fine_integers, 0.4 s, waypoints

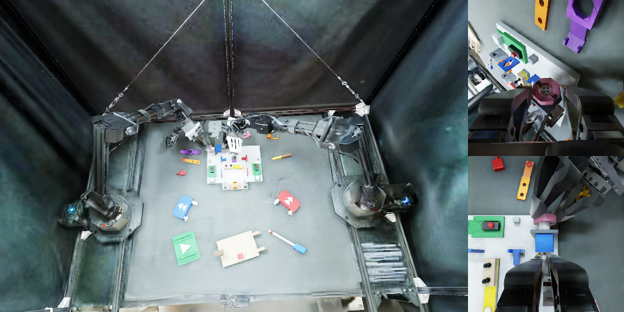R 252 41 53, 2 49 -87, 100 -1 1, 0. L 254 105 42, -61 -50 -62, 72 -2 -69, 31. Camera -269 8 1036, 44 -1 -90, -5 -100 -2
25232,4150,5269,-19492,-19256,-5220,0,25437,10545,4197,-17026,-20684,12794,3079

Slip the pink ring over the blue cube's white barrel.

25224,4146,5286,-19490,-19269,-5194,0,25378,9598,3889,-16802,-20680,12820,0
